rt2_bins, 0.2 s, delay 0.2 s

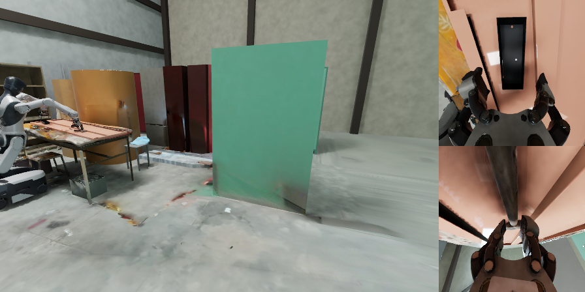R 477 -599 37, 10 -30 -95, 99 3 10, 31. L 561 440 143, 11 42 -90, 97 -26 0, 101. Camera -1482 -3700 657, 88 39 -28, 40 -92 0

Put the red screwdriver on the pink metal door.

0 126 128 150 128 128 128 188 118 110 125 125 133 98 155
